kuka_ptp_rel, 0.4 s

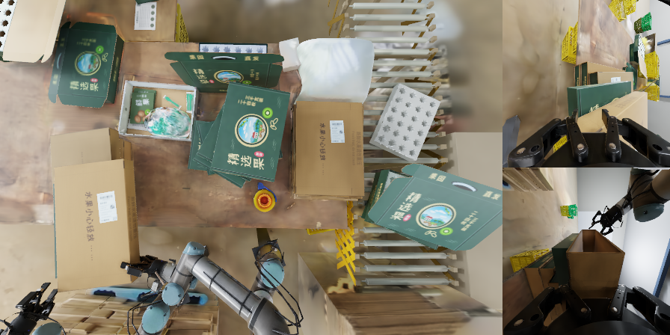R joints 136 -87 113 -25 80 -90, 316 278 331, 56 83 -1, 0 1 100, 77. L joints 134 -107 115 -120 -124 145, 324 601 359, 61 -18 -77, 74 -23 64, 55. Camera 448 -354 1225, 8 -3 -100, -34 -94 0

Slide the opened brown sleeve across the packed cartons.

R: PTP_REL {A1 -10.76, A2 4.51, A3 -6.10, A4 1.31, A5 -9.98, A6 0.22}
R: GRIP(36.4)
L: GRIP(55.4)
